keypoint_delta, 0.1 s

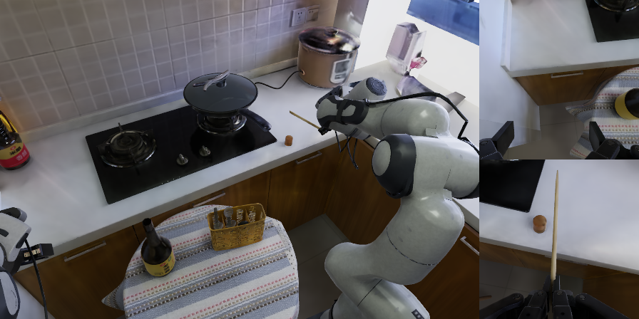R 326 889 962, -20 89 42, 77 -12 63, 5. L -502 739 355, -20 88 44, 93 2 38, 87. Camera 1145, 0 74 67, 100 0 0

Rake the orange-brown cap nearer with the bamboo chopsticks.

R484463480495507474495518457 L500500500504500502496500498
